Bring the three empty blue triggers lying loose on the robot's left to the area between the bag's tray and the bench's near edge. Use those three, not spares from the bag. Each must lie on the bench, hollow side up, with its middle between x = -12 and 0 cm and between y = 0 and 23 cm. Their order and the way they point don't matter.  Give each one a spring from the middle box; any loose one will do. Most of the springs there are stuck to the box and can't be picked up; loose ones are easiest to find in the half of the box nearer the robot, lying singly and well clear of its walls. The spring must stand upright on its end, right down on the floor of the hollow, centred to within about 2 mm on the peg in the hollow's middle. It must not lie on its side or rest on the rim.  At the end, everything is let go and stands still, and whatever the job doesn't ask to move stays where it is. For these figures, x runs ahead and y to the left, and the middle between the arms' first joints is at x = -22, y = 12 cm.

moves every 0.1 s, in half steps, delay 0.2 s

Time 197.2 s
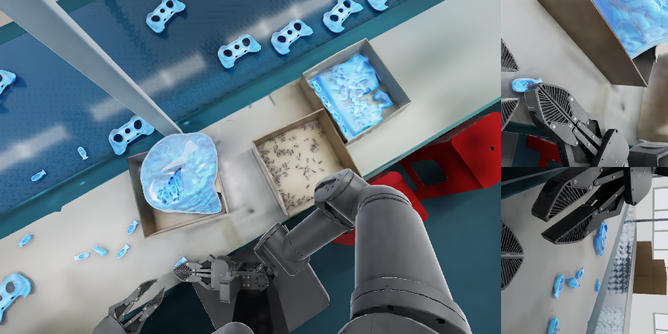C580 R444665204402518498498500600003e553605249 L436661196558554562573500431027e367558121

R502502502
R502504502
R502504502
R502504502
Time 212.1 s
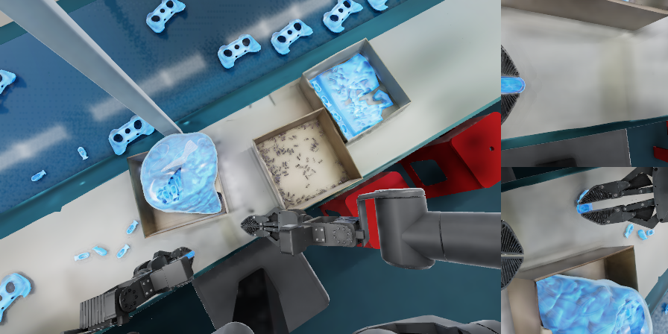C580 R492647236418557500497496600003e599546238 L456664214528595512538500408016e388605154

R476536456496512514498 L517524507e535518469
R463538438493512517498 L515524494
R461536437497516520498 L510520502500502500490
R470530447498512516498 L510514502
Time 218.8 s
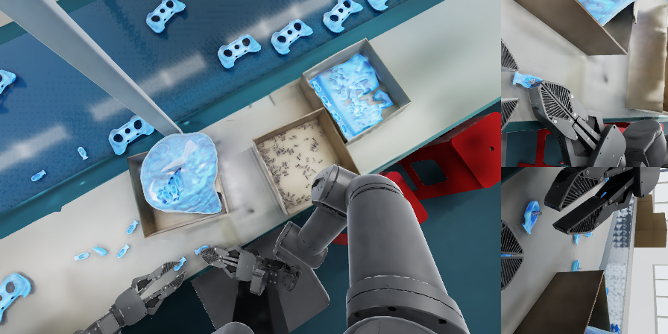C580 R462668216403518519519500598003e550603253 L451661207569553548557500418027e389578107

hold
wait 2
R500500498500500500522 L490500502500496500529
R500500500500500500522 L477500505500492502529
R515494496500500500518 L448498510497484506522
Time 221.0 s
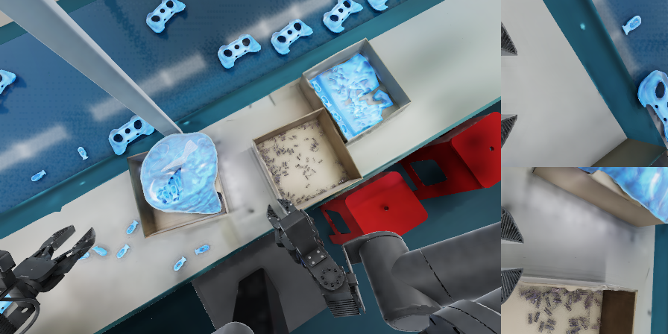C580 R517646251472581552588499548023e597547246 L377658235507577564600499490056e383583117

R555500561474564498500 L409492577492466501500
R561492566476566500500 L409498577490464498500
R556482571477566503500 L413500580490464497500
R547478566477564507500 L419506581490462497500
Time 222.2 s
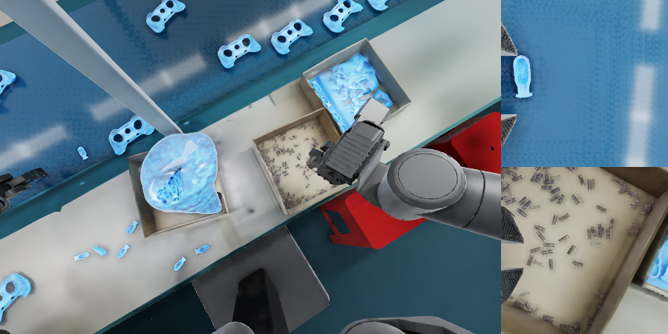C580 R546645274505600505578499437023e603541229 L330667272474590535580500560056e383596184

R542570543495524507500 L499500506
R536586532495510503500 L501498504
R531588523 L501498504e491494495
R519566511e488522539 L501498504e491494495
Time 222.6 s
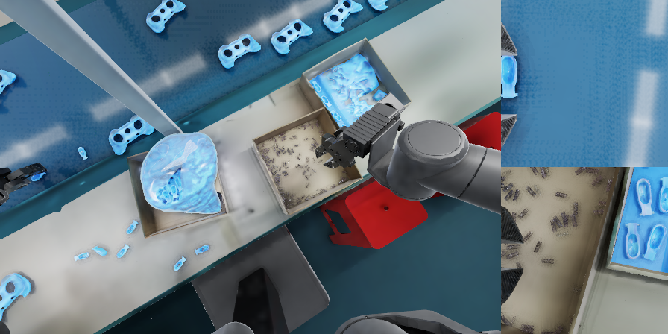C580 R553656282500600501565501424023e602543232 L329668274474591533578500562056e383593189

R514544504e492518523 L494500497
R501520506
R497506504 L506498503
L504498503
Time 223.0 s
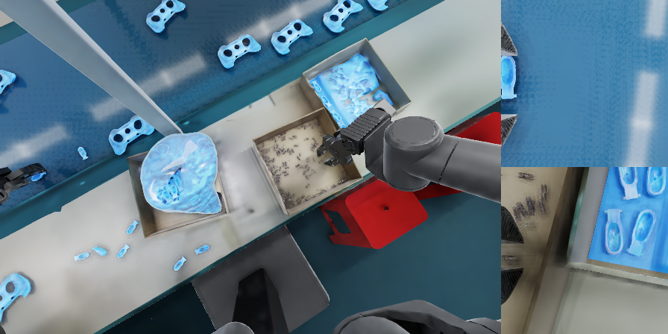C580 R557667285500600500565500424023e600546238 L328668274473591532578501562056e382592189

hold
hold
hold
hold
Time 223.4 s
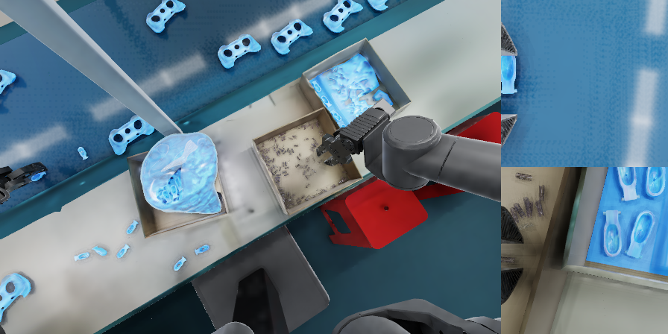C580 R557668285500600500565500424023e600546239 L329667275474591533579500562056e382592189

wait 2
R498502500500502500492 L498504500
R498504500500502500492 L494506499500498500500
R500506500500500500493 L492508497
R500506500 L492508497500496500500
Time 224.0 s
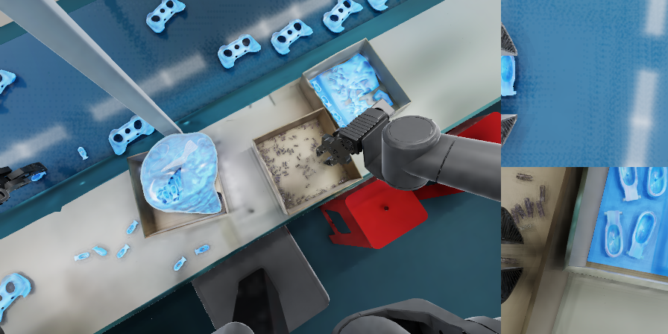C580 R557668285500600500564500424020e600547239 L329668275474591533578500562056e382592189

R502504498 L496506497
R500506498 L496506497
R500506500 L496508499
R500506500500502498500 L496508499500498500500
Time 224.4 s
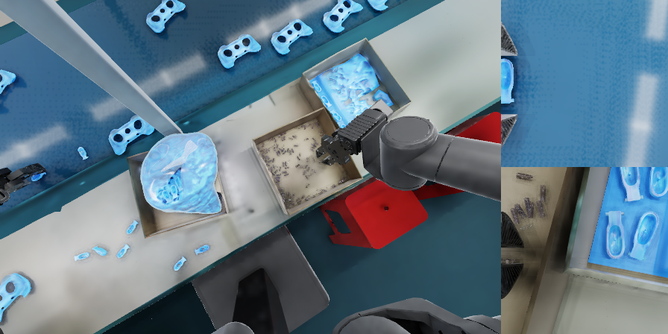C580 R556669285499600500565500424015e600547240 L327669274473591532577500564056e382592189

R502506500 L492506499
R500506498e501510496 L494506497
R500506498e501510494 L500508500
R502506502 L500510500
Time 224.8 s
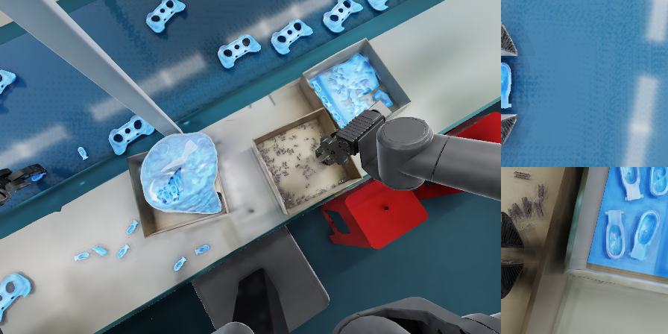C580 R556670285500600500564500424015e599547241 L326670274473591532576500565056e382591189

R504508503 L502512498
R502508502 L502508500
R502506500 L502506500
R502504500 L502506500
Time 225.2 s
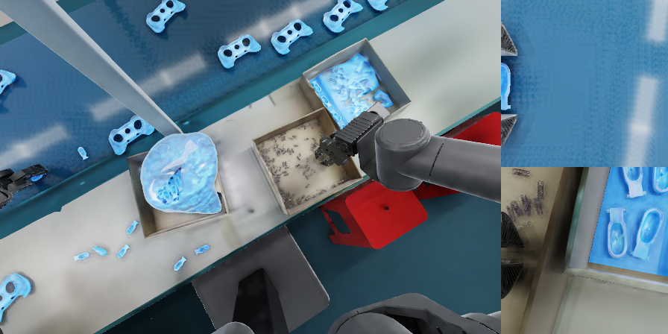C580 R556671285500600500564500423015e599548241 L326672274472591532576500565056e382591190

R502504500 L502506500
R502506500 L502504500
R502506500
R500500500 L500500500
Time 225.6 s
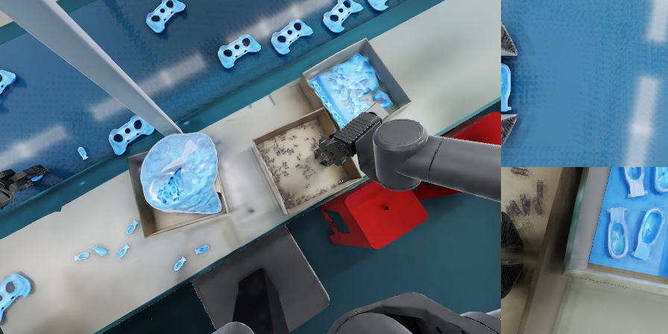C580 R556672285500600500564500424015e599548242 L325673273472591532576500565056e382591190

hold
R500498500
hold
R504498503
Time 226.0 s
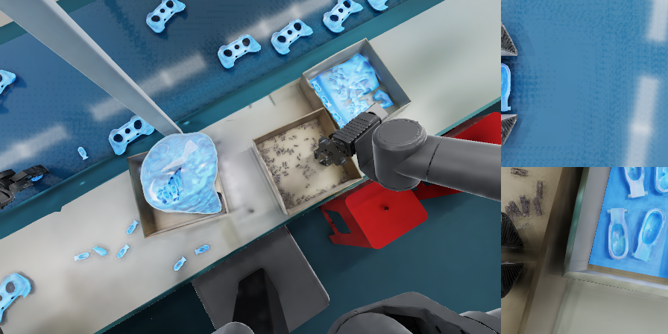C580 R556672285500600500564500423014e599548242 L325673273472591532576500565056e382591190

R507498505
R507500505
R506502503
R502502502
R502504500
R502504500
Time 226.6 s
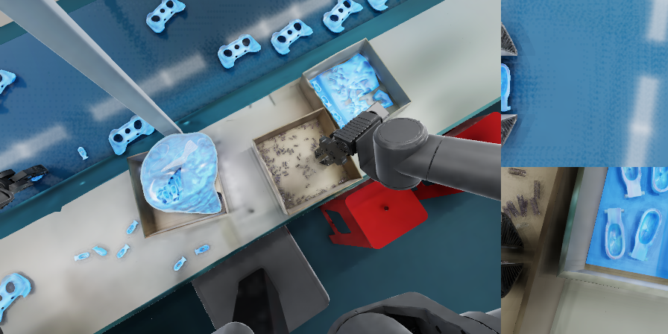C580 R557672285500600500564500423014e599548242 L325673274472591532576500565056e382591190

R500500500
hold
R500498500
hold
R502500500500500500486 L500502500500500500480
R502500500500500500486 L500502500500500500480
R502498500500500500491 L500502500500500500485
L500502498500500500492
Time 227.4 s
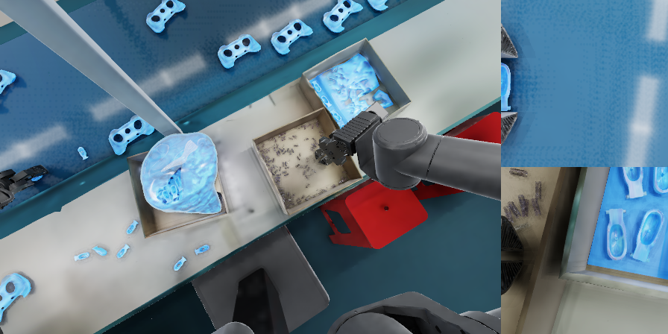C580 R556672285500600500564500424006e599548242 L325673274473591532576500565048e382591190

L500502498500500500492
L500504498500500500492
R500494500 L500498498
R500488500 L500492498
R500484500 L500484498
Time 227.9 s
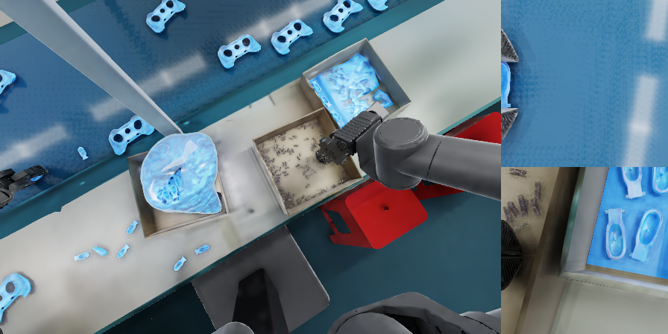C580 R556672285500600500564500423003e599548242 L325672274473590533576500565044e382591190

R498482502e508508475 L500478500
R498488502e507508481 L498482502
R496496501 L498492502
L498496502
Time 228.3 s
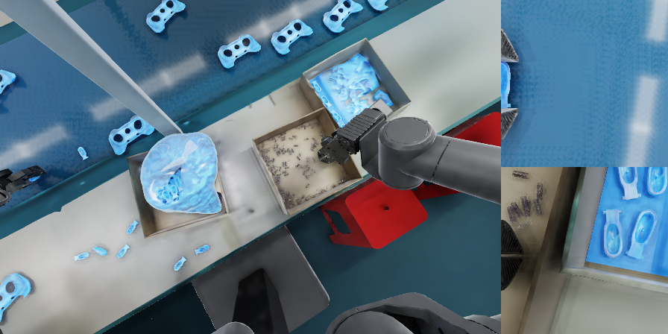C580 R557669285501600500564499424003e600549239 L326670273473591532576500565044e382591189

L498496502
L498496502
L498496502
L498496502
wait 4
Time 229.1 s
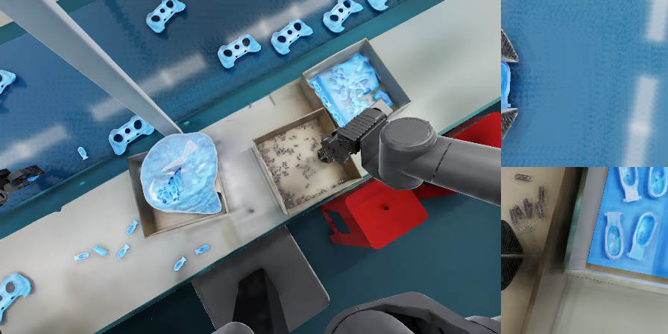C580 R557669285500600500564500423003e600549237 L325670273473591532576500565044e381591189

R500486500 L506486499500504500490
R500474500 L513474496500508500490
R494456499505486497498 L532458487500520502490
R490446497507472495498 L554452476500532502490
R486444488509454493498 L578462463500540502490
R486444486514442490498 L594476452498544502490
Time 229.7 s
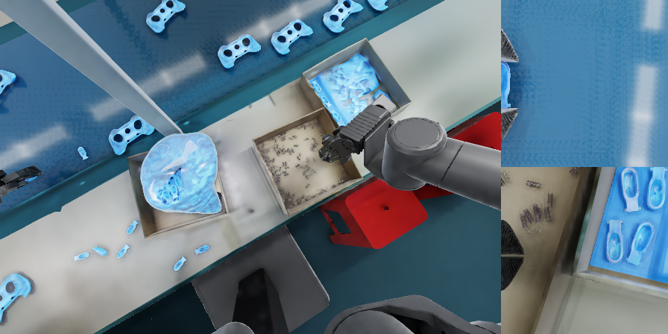C580 R556662285502600501570500428003e602549233 L331663272476591535583500556044e380592184

R481446479513438492498 L605492445498546500490e472496405
R479448477515436492498 L605494445500546502490e466482406
R472456473519438495498 L600498440497546504490
R461462466519440497498 L612496444498548502490
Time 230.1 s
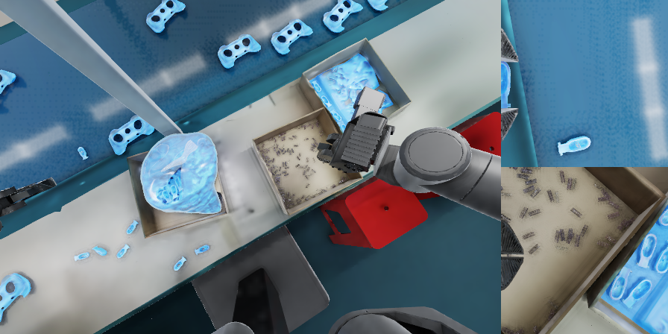C580 R552651282505599513593500464003e604545225 L350657264489590541596499528044e376593168

R454470457521442497498 L608494444498548502490
R446474453522444499498 L608494444498548500490e467448438
R440484442520448503498e500492437 L602494443500546502490e468442446
R438488440519450505498e498494435 L604492439500548502490
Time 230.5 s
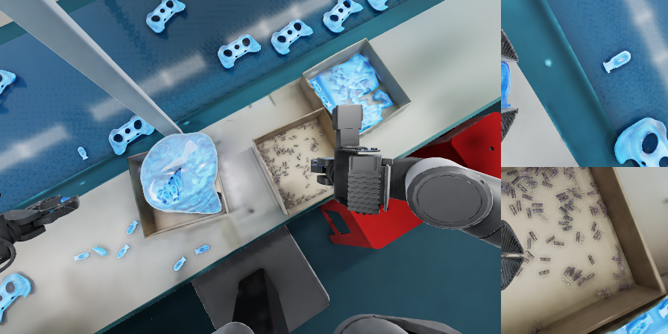C580 R544644276498595530600500508003e604541216 L371655253502591542600500495044e370587153

R433494437519452509498 L606492439500548500490
R431498435517454511498 L604492441498548500490
R430502429514456512498 L604492441498548500490
R430504429516458513498 L604488443500548500490
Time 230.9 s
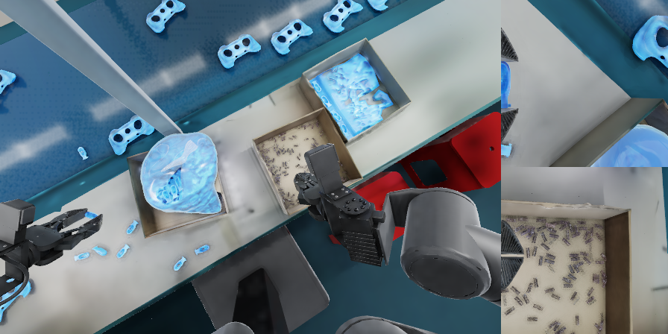C580 R530641266480589542590499544003e604539204 L392653241516591539593500462044e365577144

R432510427514458516498 L604490443502548500490
R431514423511458518498 L606490443502548500490
R439522426513458520498 L608492444500550500490
R437526426513456522498 L609494450500550500490
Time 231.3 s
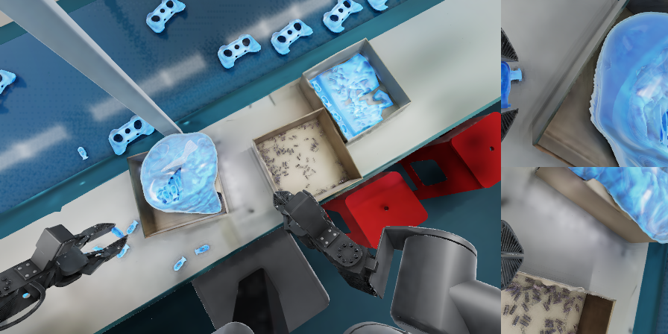C580 R515641255457579545571498571003e603536200 L413651230528591532575500434044e363572142

R448536429512458524498 L612498456500550498490
R447538435514458530498 L615502461498552498490
R460552445511462532498 L613510473500552500490
R467560454511466534498 L614516483500552500490
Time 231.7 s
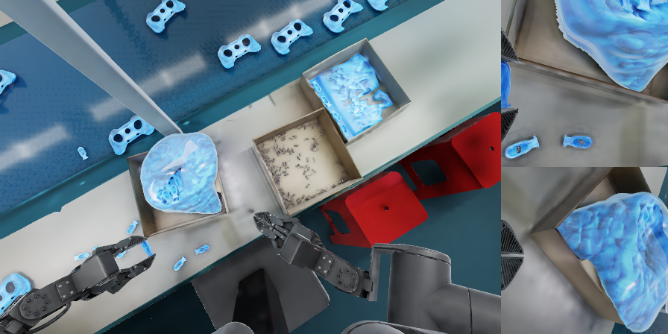C580 R502645241432564536546499589003e604543208 L434650220537591520547500412044e364575148

R475554468512472530498 L611530499500552500490
R481546479509480524498 L603542516500550500490
R485530492505488517498 L598554523500548500490
R490520497504492511498 L589562524500546500490e557532604
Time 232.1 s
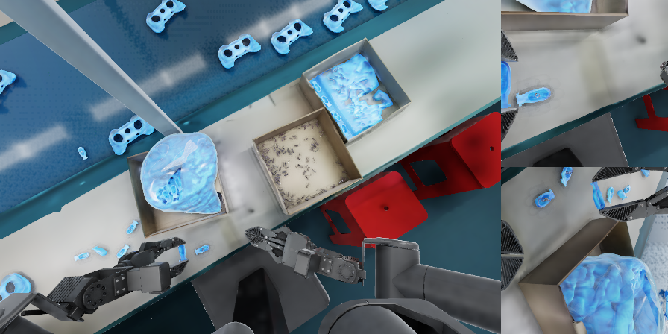C580 R496654231413544521524501597003e602560211 L456655218542591505512500401044e368582168

R494508499503496505498 L569566513500536502490e552532569
R500504502 L552568504500524502490
L533552497500516500490
L523536497500510500490
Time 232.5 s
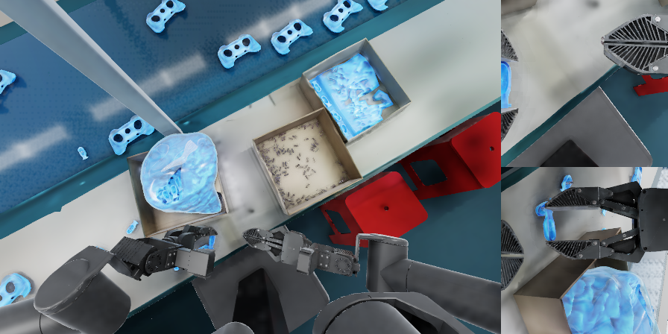C580 R494658230409538518519500598003e600568208 L472667222541591493484500401044e377588187

L510518500
L508506499
L502504498
L502504498
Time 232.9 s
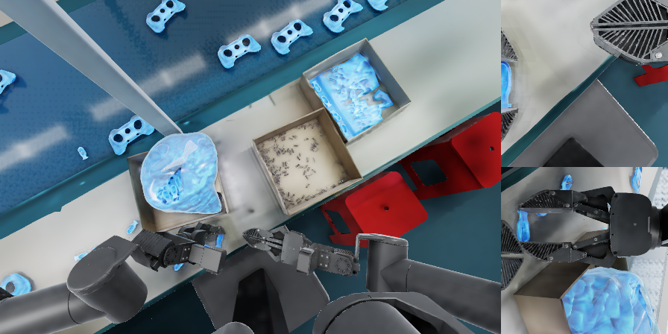C580 R494658230409538518519500598003e600568208 L476672222541591491478500402044e381590190

L502504498
L502504498
L502504498
L502504498
L502504498500500500514
L502504498500500500511
L500504498500500500508
L500500498
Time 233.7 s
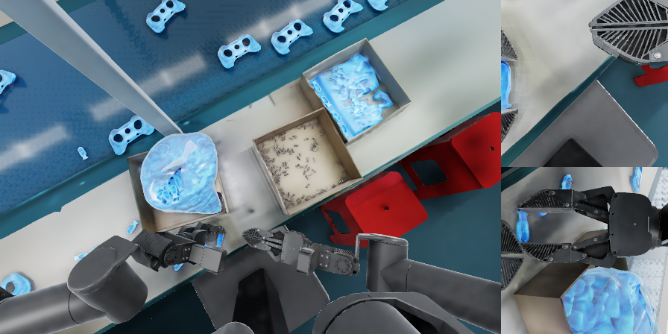C580 R494658230409538518519500598003e600568208 L476673222541591491478500402049e381590190

hold
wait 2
L496486499
L492472501
L482464499498482486500
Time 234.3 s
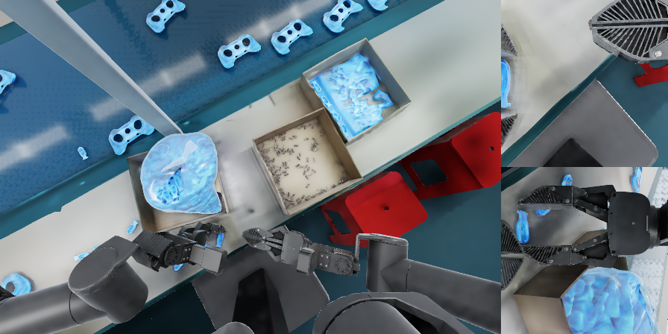C580 R494658230409538518519500598003e600568208 L476673222541591491478500402054e380590189

L474464496498462473500
R489502494499500504498 L468474483498444463500
R476506488501500508498 L475476478501438456500
R448512472503500519498 L470482473505436456500
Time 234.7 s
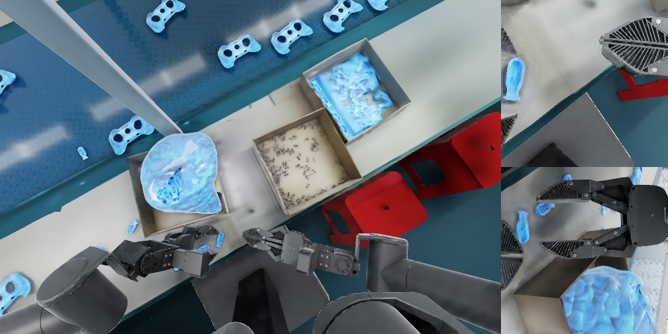C580 R494658230409537518519500598003e599570208 L473667221553585499496501400054e374589175

R427516462504500525498 L467482475508436459500
R420522466504502525498 L474486474509446465500
R425522474505502523498 L473494476508456473500e507468414
R445524488502500512498 L483498481507470483500e508482447
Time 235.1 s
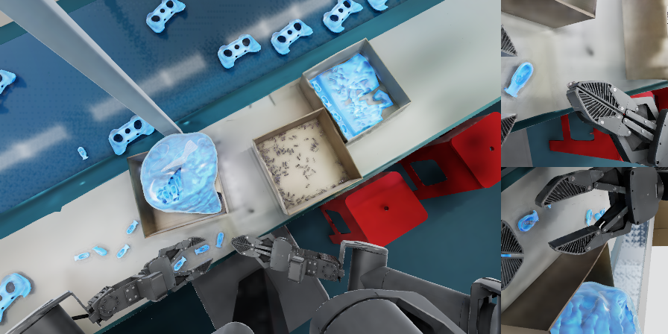C580 R484660224405525518519500598003e592581200 L468662218570564532540502408054e369583144

R464522500 L488502488504480488500
R481512503 L494498497503492494500
R492504497 L496500497
R497500495 L498498502
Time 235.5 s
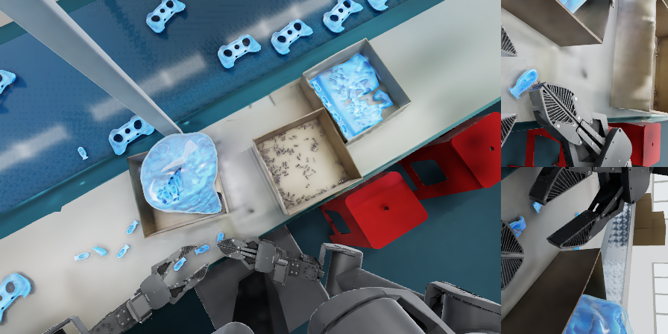C580 R475664222403517519519500598003e584592196 L465661215570553548557500418054e370579134

R497500495 L497498504
R499500496 L497498504
R499500496 L497498504
L497498504
L497498504
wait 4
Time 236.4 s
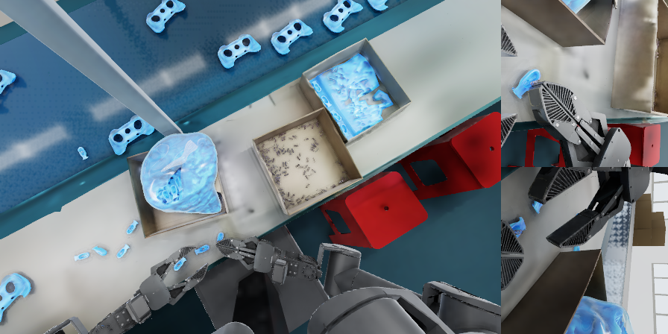C580 R474665222403517519519500598003e583593196 L465661215569553548557500418054e370579133

R498504502
R495506503
R499506506
R503508509
R505510509
R503504507
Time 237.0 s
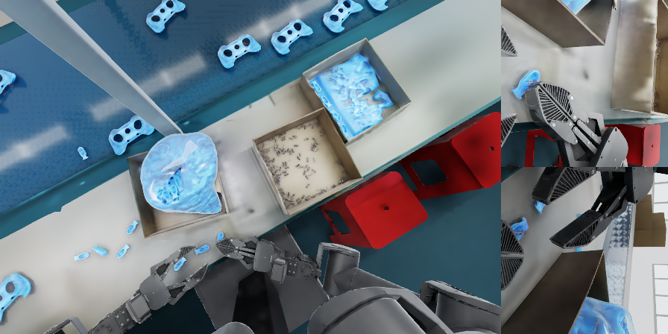C580 R474666222403518518518500598003e582593196 L465661215569553549557500418054e370579133

R501502504
R501502504
R501504504
R501502504
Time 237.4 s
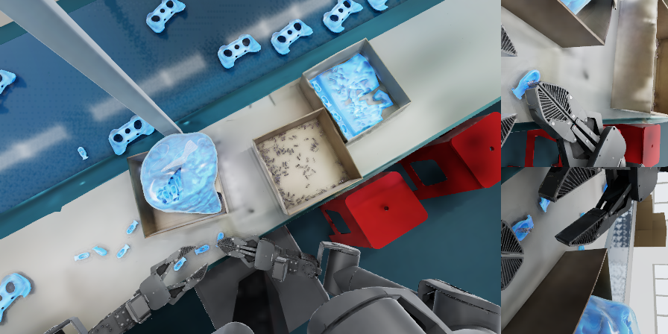C580 R475667223403518518518500598003e582594197 L465661215569553549557500418054e370579133

R503502507
R503504507
R503504507
R503506505
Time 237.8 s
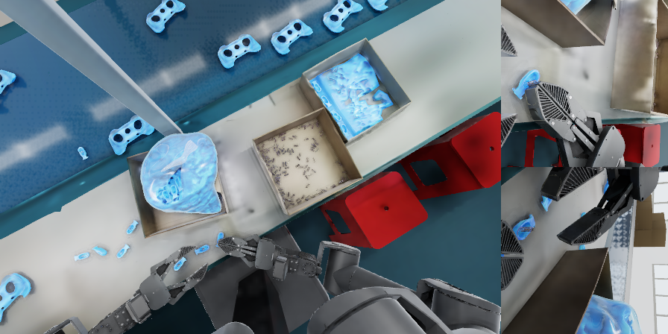C580 R475668223403517518518500598003e581594197 L465661215569553549557500418054e370579133

R500500500
hold
hold
hold
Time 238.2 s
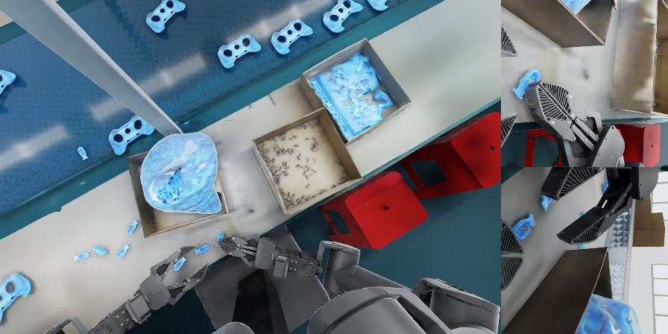C580 R475668223403517518519500598003e581595197 L465661215569553549557500418054e370579133

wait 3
R500502502
R499502504
R497502506
R497502508
R497504506
R497504504
R500506502
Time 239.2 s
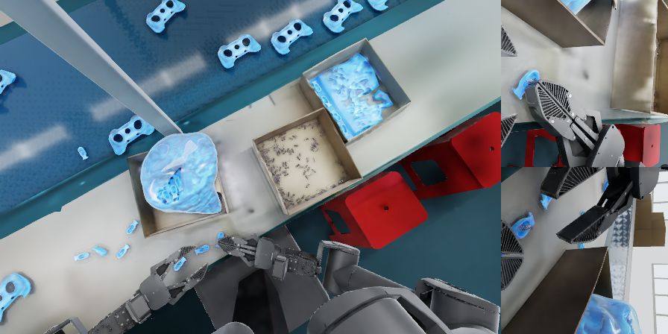C580 R474668223403517518519500598003e581595197 L465661215569553549557500418054e370579133

R500506502
R498504502
R498506502
R498506500
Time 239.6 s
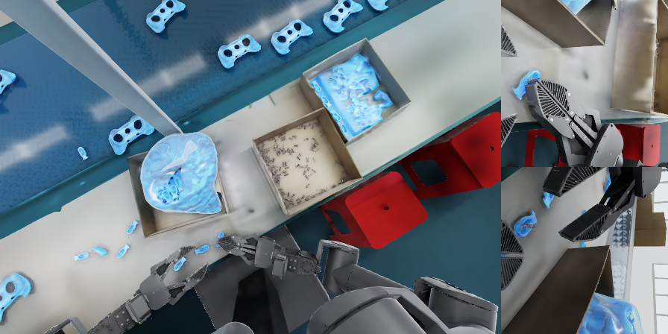C580 R474668224403517518519500598003e581595197 L465661215569553549557500418054e370579133

R500500500
hold
hold
hold
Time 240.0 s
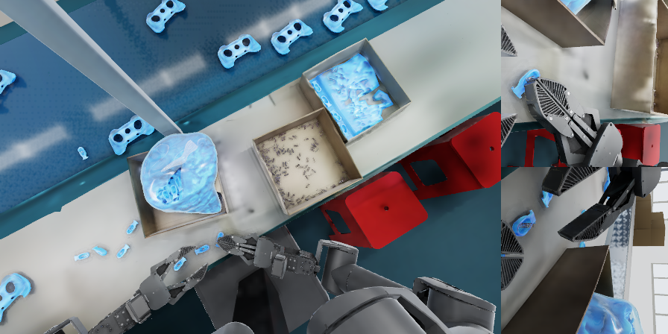C580 R474668224403517519519500598003e580595197 L465661215569553549557500418054e370579133

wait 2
R500498500
R500496500
R502496500
R504498503
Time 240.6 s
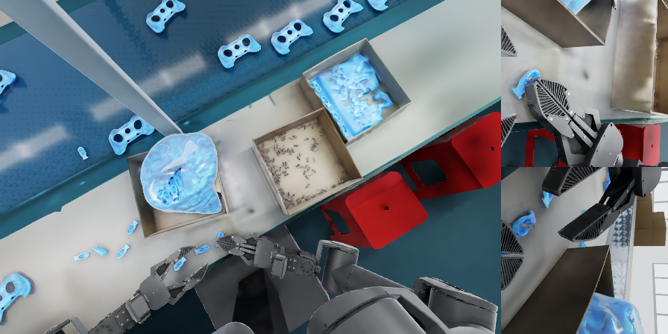C580 R474668224403517518519500598003e581595197 L465661215569553549557500418054e370579133

hold
R500500502
R500502502
hold
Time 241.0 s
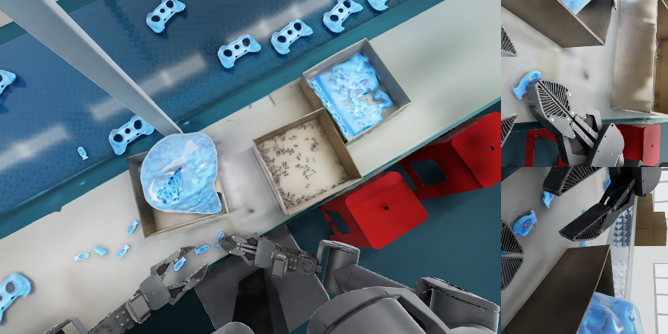C580 R475668224403518519519500598003e581595197 L465661215569553549557500418054e370579133

R498504502
R498504500
R500500500
hold
